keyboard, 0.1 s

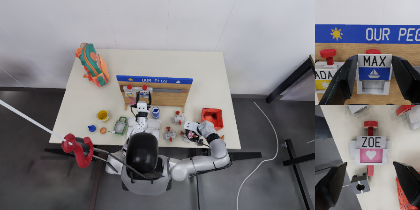R 219 998 320, -25 97 8, 31 0 95, 69. L -64 805 485, 4 -23 97, 100 0 -5, 47. Camera 1069, 1 89 46, 100 -1 0

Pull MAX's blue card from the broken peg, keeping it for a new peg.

L> d1 r1 s3 x45
